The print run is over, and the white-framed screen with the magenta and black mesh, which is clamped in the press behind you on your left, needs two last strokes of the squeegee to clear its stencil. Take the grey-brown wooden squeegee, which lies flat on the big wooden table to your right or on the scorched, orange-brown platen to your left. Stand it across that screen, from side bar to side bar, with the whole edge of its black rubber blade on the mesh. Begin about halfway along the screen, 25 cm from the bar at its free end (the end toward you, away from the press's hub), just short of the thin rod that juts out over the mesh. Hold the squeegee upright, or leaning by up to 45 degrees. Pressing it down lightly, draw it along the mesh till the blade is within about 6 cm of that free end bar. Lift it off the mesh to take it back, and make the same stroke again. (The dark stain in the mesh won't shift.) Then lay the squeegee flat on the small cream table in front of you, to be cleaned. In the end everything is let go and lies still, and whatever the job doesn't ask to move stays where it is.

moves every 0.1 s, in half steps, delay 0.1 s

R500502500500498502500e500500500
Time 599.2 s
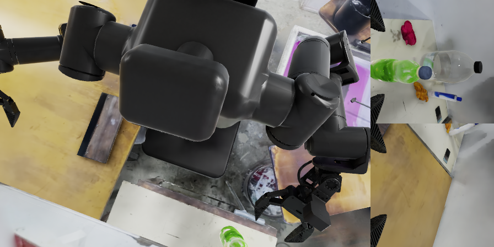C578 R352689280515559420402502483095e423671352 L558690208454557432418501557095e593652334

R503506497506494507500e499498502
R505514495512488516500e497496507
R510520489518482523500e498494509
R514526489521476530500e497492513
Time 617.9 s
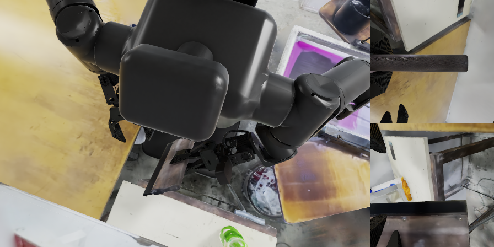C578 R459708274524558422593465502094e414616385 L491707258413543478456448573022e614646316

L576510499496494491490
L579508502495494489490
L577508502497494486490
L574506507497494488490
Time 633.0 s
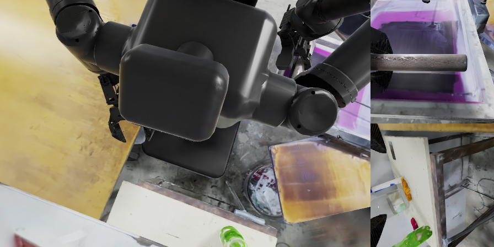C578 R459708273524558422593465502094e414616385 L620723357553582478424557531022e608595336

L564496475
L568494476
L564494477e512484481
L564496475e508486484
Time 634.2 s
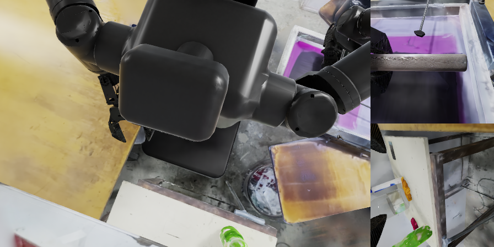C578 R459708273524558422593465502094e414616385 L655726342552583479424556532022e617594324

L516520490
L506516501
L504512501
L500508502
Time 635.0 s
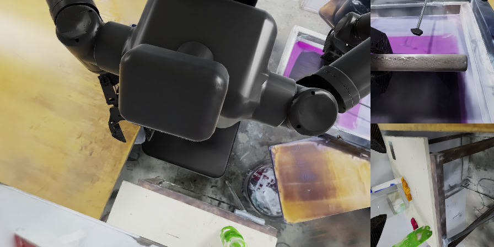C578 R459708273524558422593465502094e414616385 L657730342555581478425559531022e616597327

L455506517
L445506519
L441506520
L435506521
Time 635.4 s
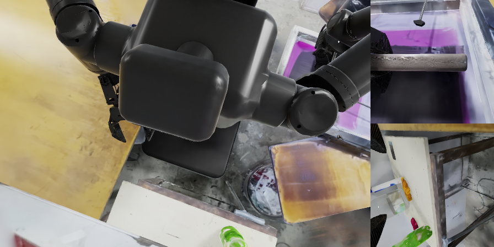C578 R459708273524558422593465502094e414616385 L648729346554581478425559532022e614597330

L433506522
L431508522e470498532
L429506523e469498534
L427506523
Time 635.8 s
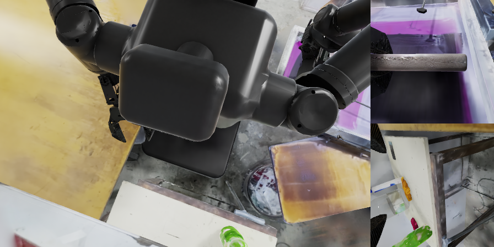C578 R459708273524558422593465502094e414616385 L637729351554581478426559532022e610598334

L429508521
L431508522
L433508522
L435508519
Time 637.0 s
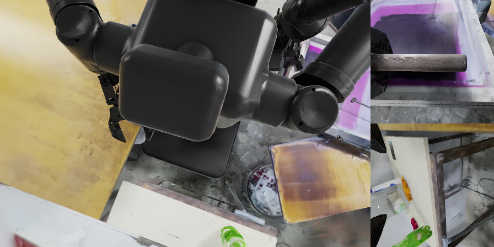C578 R459708273524558422593465502094e414616385 L614729360555581478426559531022e600600343

L476508504
L482508502
L482508500
L478508503
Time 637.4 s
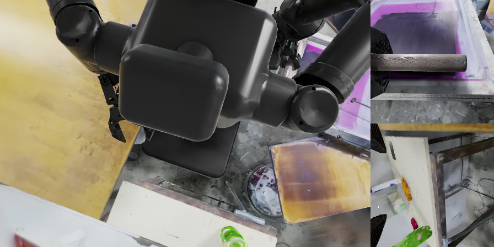C578 R459708273524558422593465502094e414616385 L612729361555581478426559531022e601602343

L476508504e507512496
L476508504e509512496
L482508500
L485508499
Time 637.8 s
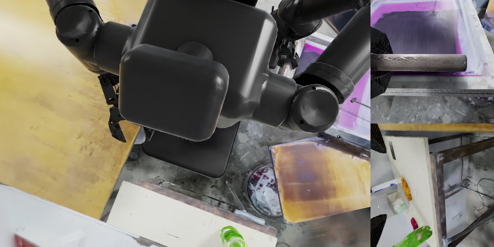C578 R459708273524558422593465502094e414616385 L609729362555581478426559531022e602603342

L487508497
L487508497
L487508497
L487508497
L487508497
L487508497
L487508497
L487508497
L487508497
L487508497
L487508497
L487508497
L498470492
L509432486
L505412468500492510490
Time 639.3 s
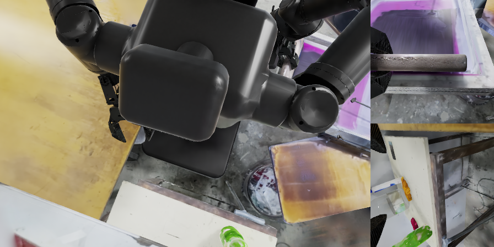C578 R459708273524558422593465502094e414616385 L609724360552582478424557530022e604598339

L487414454500486516490
L468438444497484521490
L466456451497484521490
L466466451496486519490e514456456
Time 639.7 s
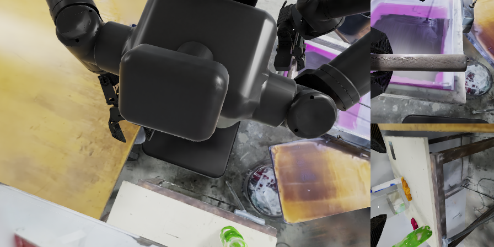C578 R459708273524558422593465502094e414616385 L603712349542589481414546521022e611585328

L463472447496486519490e511462460
L462476445496486517490
L462480443494486520490
L462486443494486520490
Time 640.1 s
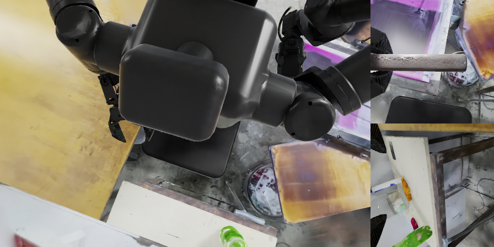C578 R459708273524558422593465502094e414616385 L595708338531593481406533510022e614580320

L464492443492488520490
L461496439492488520490
L465500438492488518490e509494477
L466502434490488517490e505496485
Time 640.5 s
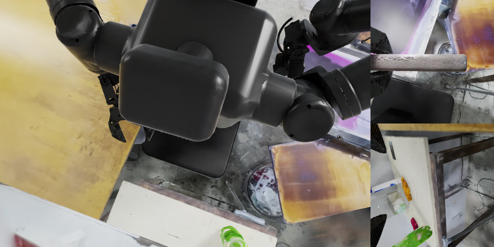C578 R459708273524558422593465502094e414616385 L587707326518596479402519501022e618579313

L472502435489486515490
L472506433489488515490
L473510430487490513490
L475512428487488513490
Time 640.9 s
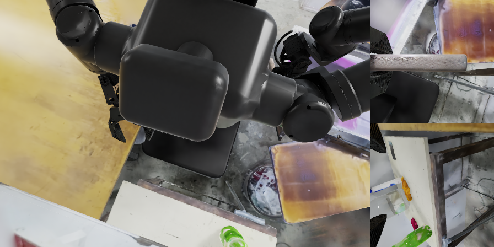C578 R459708273524558422593465502094e414616385 L581708313511595472401509491022e619580311

L478514425487488513490
L480516423486488511490e502516510
L482516424486488510490e500518516
L486516423485486508490
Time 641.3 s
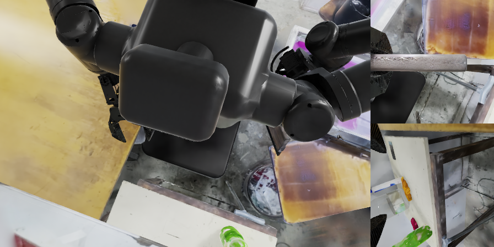C578 R459708273524558422593465502094e414616385 L578711301507594466401501483022e621584311

L487520421485488508490
L486520421485488508490
L486520421487486507490
L486520421487486507490
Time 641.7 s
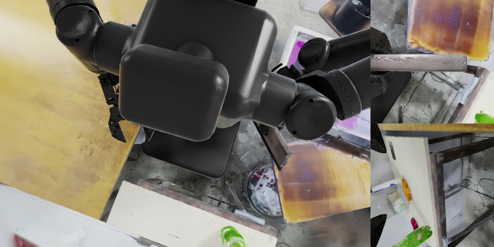C578 R459708273524558422593465502094e414616385 L576717286506591459404494472022e622591314

L485518419488486509490
L482520422490484509490
L477520421492484508490e497556523
L475520420492484510490e495560524
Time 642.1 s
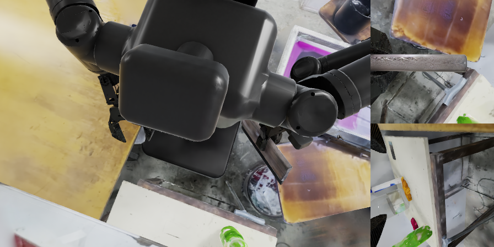C578 R459708273524558422593465502094e414616385 L574721274506589456407489464022e623600317

L469518421493482512490
L460516425495484514490
L456516428495484515490
L448512436496486517490
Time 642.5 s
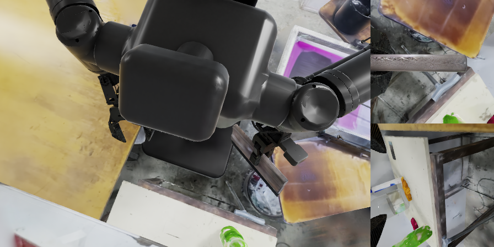C578 R459708273524558422593465502094e414616385 L567727260504589455415480452022e622615320

L439510442499488521490
L437510449501488520490
L435504450501490520490
L430502455501492522490
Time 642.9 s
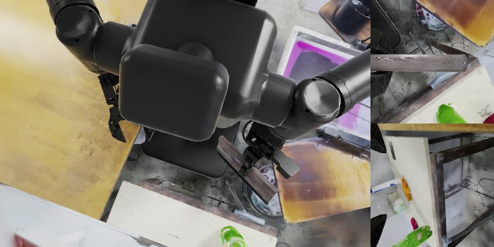C578 R459708273524558422593465502094e414616385 L557730253497590457421471445022e620627320

L430500457499494521490
L429498461499494521490
L427496468501494522490
L427494470501496522490
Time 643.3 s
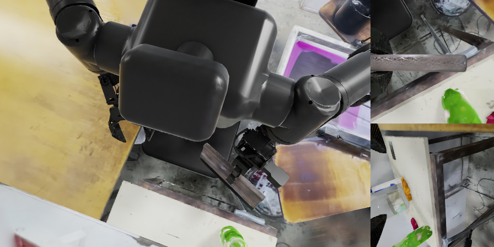C578 R459708273524558422593465502094e414616385 L541731246484590459430460440022e616640319

L427492468499496521490
L426492466497496521490e463552507
L427492468499496521490
L430492465497494521490
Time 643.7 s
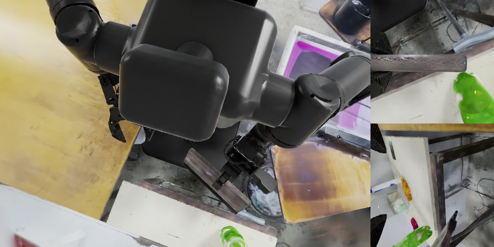C578 R459708273524558422593465502094e414616385 L527731241472587459438451438022e609650319

L429492461494494520490
L430492463494494520490
L431490459492494520490
L434492454490492519490
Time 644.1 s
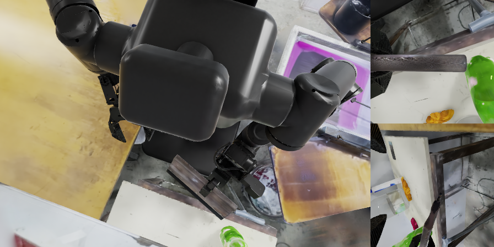C578 R459708273524558422593465502094e414616385 L513730234463581455448442438022e601660319

L436492454490490517490e439544504
L442492446487486515490e435542505
L446492439485484514490
L450492438482484512490
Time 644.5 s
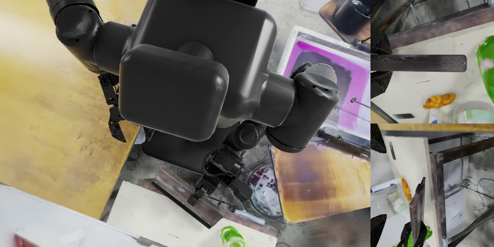C578 R459708273524558422593465502094e414616385 L502730225460573445459432439022e589668319

L452492437482482510490
L458496434481480508490e444540470
L463494437481480508490e454538462
L463504437479484507490
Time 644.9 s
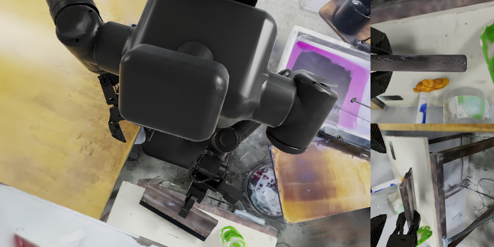C578 R459708273524558422593465502094e414616385 L495731212465564431472423443022e578675316

L464514443480488509490
L475516455485490506490e472524461
L486520468489494505490e496520456
L486518477487500505490
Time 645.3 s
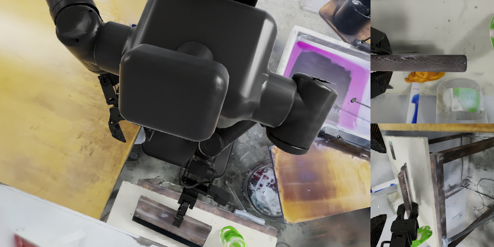C578 R459708273524558422593465502094e414616385 L490735204467554423479416450022e571679310

L494520483490500502490
L496516484492500502490e508510465
L496508482493500504490e513510460
L494502485494502501490
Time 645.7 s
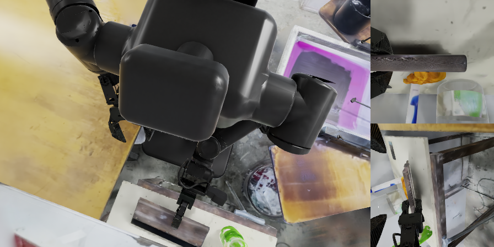C578 R459708273524558422593465502094e414616385 L489740202466550420481413454022e571681305

L495500489
L498500492494498501490
L498500492494498501490e510506471
L497502495e515506466
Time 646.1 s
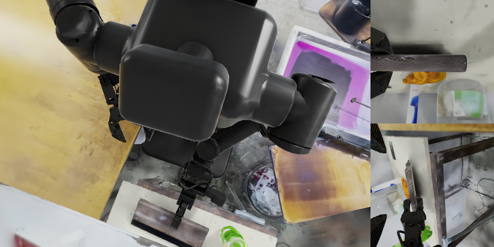C578 R459708273524558422593465502094e414616385 L489742202466549419481413455022e572682303

L496502493496502501490
L499502494
L501502496
Le505502488
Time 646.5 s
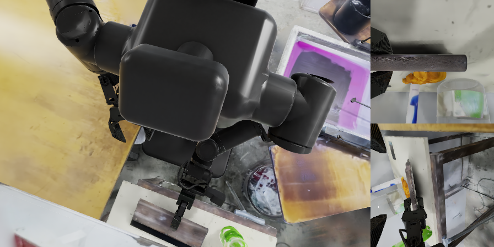C578 R459708273524558422593465502094e414616385 L488742201466547419482412457022e573683299

Le505500488
hold
hold
hold
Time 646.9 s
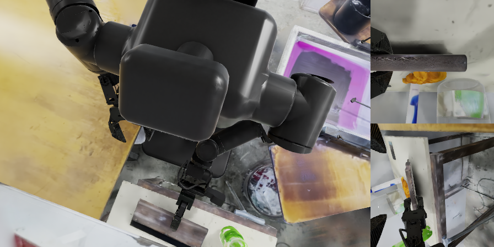C578 R459708273524558422593465502094e414616385 L488742200466547419482412457022e574683297

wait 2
L502496500511500495514
L502492501522500491500
L504492507520500491516
L499480506513500495509
L501486512513500495519e511500479
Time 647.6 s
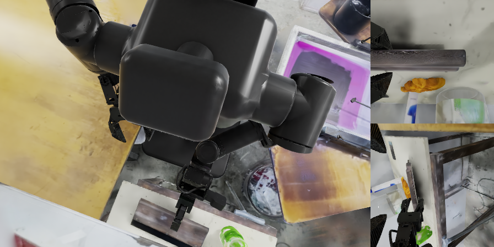C578 R459708273524558422593465502094e414616385 L489743203470562427476421443036e575683295

L504488516511500495517e513500478
L502490518509502496524
L503492520510502498517
L507498519515500494522
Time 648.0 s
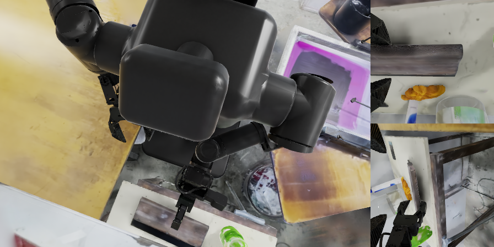C578 R459708273524558422593465502094e414616385 L491742207472569434473428436060e576683292

L507502521519500492515
L504488516521500493518
L501480514523500493513
L502454508513500495513
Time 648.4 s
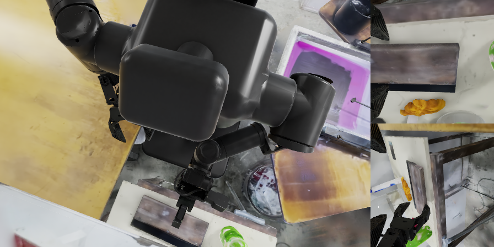C578 R459708273524558422593465502094e414616385 L493742212478582447468442425079e577683290

L499434506504500499509e504500481
L497426505500502502506e505500485
L496424499
L495452497
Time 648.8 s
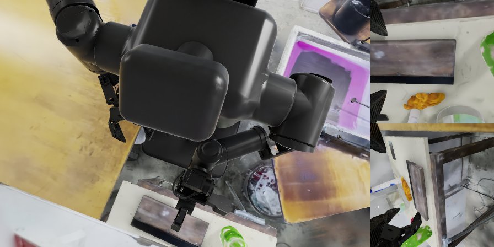C578 R459708273524558422593465502094e414616385 L494730213479583449468445423086e577684287

L495482497
hold
hold
hold
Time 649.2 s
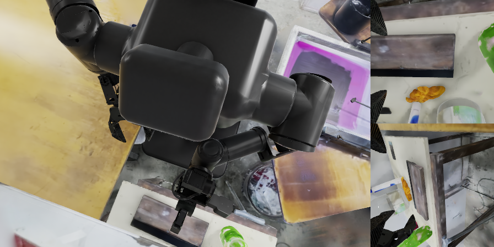C578 R459708273524558422593465502094e414616385 L493726212478583449468444424087e576684286

hold
hold
hold
hold
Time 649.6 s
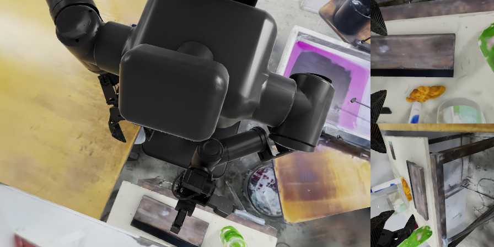C578 R459708273524558422593465502094e414616385 L493726212478583448468444424087e576684286

hold
hold
hold
hold
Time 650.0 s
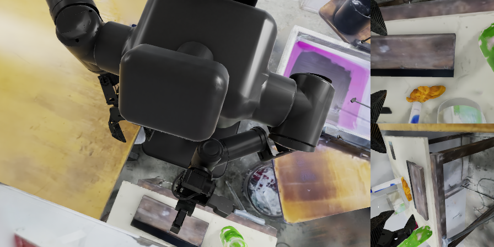C578 R459708273524558422593465502094e414616385 L493726212478583448468444424087e576684286

hold
hold
hold
hold
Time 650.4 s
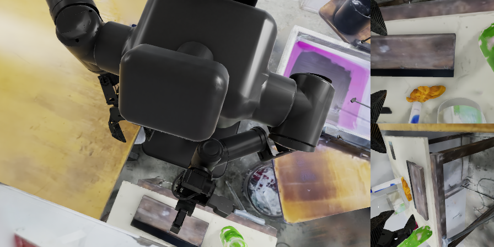C578 R459708273524558422593465502094e414616385 L493726212478583448468444424087e576684286

done
